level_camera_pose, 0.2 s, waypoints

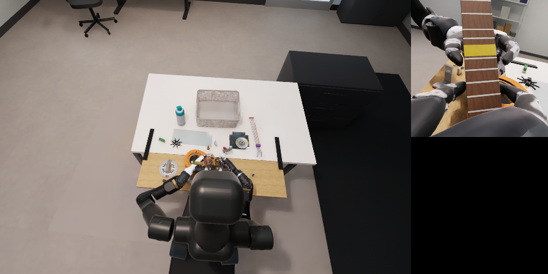R 80 1151 495, -100 8 0, -2 -20 98, 32, tips -17 92 168, -16 147 178, -33 104 137, -39 104 115, -53 104 115. L 57 1123 488, 95 -20 -23, 17 -27 95, 46, tips 42 102 149, 42 171 146, 50 116 106, 63 116 91, 86 113 82. Camera 1286, 2 86 52, 100 -2 0
R520788374400508500498480598032t500500500i500500500m500500500r500500500l500500500 L514781372595480477517473595046t500500500i500500500m500500500r500500500l500500500

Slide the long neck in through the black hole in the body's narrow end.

R520787374400508499498479598016t500499500i500501500 L514781372595480477517473595051
